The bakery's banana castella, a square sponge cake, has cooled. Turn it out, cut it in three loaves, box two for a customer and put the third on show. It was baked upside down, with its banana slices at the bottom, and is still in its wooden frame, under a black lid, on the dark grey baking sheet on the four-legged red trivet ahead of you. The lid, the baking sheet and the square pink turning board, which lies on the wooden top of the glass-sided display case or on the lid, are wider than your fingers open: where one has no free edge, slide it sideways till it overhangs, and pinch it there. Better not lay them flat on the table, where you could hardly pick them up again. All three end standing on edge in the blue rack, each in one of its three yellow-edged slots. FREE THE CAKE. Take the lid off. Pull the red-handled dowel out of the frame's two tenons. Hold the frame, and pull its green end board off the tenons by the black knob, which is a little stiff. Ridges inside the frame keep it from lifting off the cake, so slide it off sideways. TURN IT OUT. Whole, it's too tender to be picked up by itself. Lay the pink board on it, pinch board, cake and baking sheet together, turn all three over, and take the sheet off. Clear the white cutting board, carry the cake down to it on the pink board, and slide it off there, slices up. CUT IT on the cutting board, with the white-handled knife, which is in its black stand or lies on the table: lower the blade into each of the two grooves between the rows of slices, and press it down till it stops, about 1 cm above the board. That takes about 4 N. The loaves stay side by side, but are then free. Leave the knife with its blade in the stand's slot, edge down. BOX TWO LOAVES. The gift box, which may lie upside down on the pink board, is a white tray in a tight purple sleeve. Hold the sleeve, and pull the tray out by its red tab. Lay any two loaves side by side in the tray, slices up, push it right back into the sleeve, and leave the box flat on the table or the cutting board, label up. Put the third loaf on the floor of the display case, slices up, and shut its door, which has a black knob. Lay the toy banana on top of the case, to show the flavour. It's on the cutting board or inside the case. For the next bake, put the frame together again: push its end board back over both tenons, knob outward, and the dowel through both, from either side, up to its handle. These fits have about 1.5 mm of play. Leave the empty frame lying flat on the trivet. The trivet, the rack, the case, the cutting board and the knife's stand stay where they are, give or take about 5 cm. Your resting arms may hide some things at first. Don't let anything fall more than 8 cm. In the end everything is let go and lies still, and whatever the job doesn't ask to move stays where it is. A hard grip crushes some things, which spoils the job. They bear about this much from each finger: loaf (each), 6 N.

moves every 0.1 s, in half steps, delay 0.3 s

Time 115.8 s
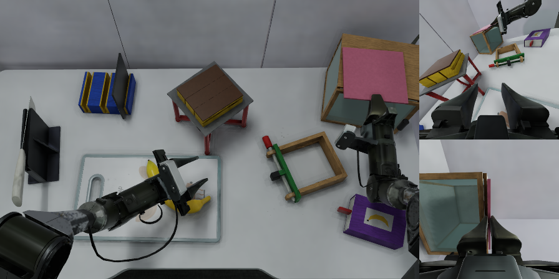C565 R595707375505502600502400502005 L494718334577534555543537417047

R476464490500496500496 L494492524465488464500
R458462491502490501496 L494492524465488465500
R431464494504484500496 L494492524468490467500
R415466496507478499496 L493492521469492470500
R419470496507480499496 L495492517478494475500
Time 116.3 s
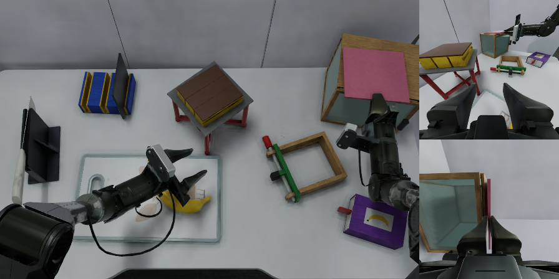C565 R594705374505505600503400505005 L492718338578530555557505418054

R417472495507480499496 L496494516479494478514
R412474493506478501496 L497494518479494478514
R408474491506476501496 L496494520478494475507
R405476488506476501496 L494494519478494475500
R403476487506476501496 L492492518478494475500
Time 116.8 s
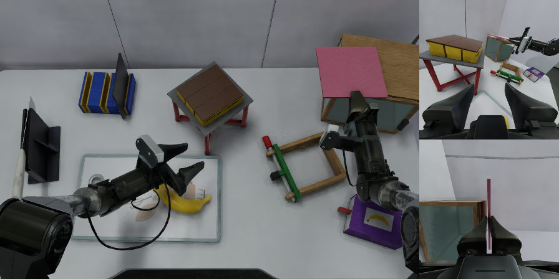C565 R580702374493505600502400505005 L490717341579527556561479424064

R402476485506474501496 L492492518478494475500
R403476483506474501496 L492492518478494475500
R402474485509474499496 L492494518477494477500
R402472485509474499496 L491494520477496477500
R402470485510476502496 L491494520478496475500
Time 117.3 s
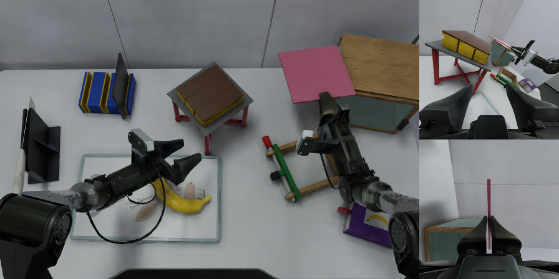C565 R561702372477505597502400506005 L488717345579523557561457433068

R402470485510476502496 L491494520478496475500
R404472485508476501496 L490492518478496475500
R404474485508476501496 L490492519477496477500
R403476483507476503496 L490492519477494477500
R404476481507476503496 L490492519477494477500
